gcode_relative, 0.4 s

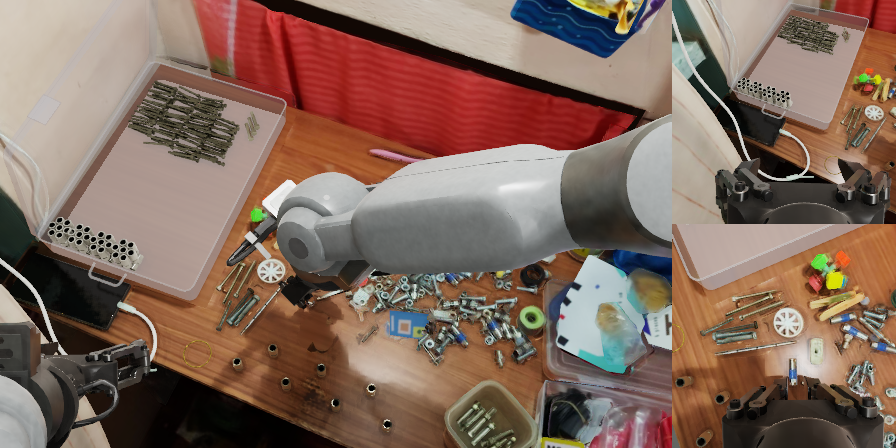R 506 -14 37, 20 8 -98, 57 -82 5, 20. L 420 225 194, 57 -6 -82, -14 -99 -3, 89. Camera 125 22 914, 48 -9 -87, -19 -98 0

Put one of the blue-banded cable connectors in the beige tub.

T1 G91 G1 X5.0 Y3.4 Z-9.0 A-0.1 B0.0 C0.1 S20.0
